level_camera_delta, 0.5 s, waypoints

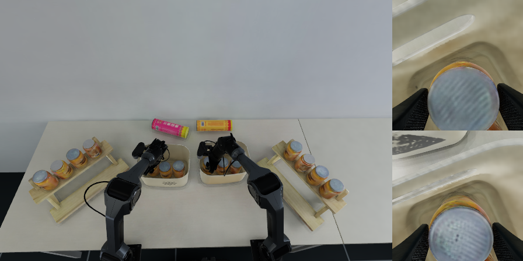R 82 994 489, -27 96 6, 25 1 97, 62. L -208 998 476, -26 96 11, 41 0 91, 63. Camera 1085, 1 82 57, 100 -1 0

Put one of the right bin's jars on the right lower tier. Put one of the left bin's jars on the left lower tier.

R501458500501500500459 L501456501504499499459
